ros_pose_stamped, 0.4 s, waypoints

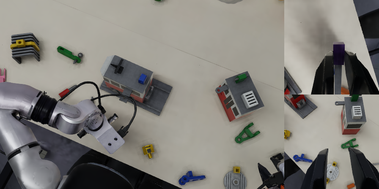R 232 -280 259, 53 49 -69, 68 -73 0, 27. L 167 104 58, -10 -17 -98, -92 40 3, 13. Camera 105 -42 946, 23 10 -97, 40 -92 0
right_pose: {position: {x: 0.2318, y: -0.2805, z: 0.2594}, orientation: {x: -0.854, y: -0.339, z: -0.368, w: 0.144}}
right_gripper: {position: 0.0269}
left_pose: {position: {x: 0.1670, y: 0.1039, z: 0.0582}, orientation: {x: 0.547, y: -0.831, z: 0.044, w: 0.090}}
left_gripper: {position: 0.0135}

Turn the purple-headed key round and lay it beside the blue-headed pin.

right_pose: {position: {x: 0.2318, y: -0.2805, z: 0.2593}, orientation: {x: -0.854, y: -0.339, z: -0.367, w: 0.144}}
right_gripper: {position: 0.0273}
left_pose: {position: {x: 0.1674, y: 0.1096, z: 0.0599}, orientation: {x: 0.261, y: -0.956, z: -0.016, w: 0.132}}
left_gripper: {position: 0.0000}
